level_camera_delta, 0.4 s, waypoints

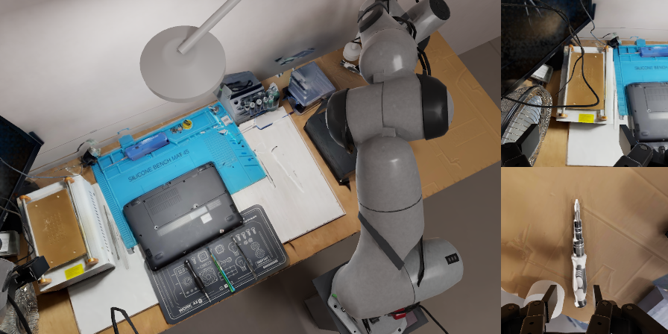R 361 1154 777, -29 94 18, -53 0 -84, 44. L -452 832 87, -19 89 41, 90 -2 44, 88. Camera 1201, 0 94 34, 100 0 0

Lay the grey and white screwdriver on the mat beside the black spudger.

R497543498500499500494
